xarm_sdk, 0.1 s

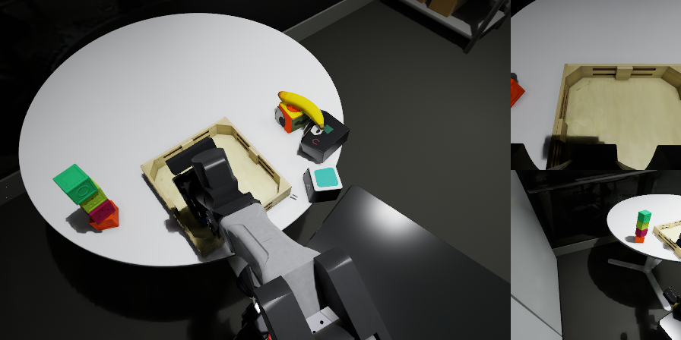R 460 -159 106, 76 -14 -63, -18 -98 -1, 42. Camera 160 12 767, 33 -39 -86, -75 -66 1
arm.set_servo_cartesian([460.1, -159.3, 105.8, -179.3, -51.0, -11.1])
arm.set_gripper_position(486)

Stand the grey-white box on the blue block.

arm.set_servo_cartesian([459.6, -160.1, 101.8, -179.8, -50.6, -10.8])
arm.set_gripper_position(448)
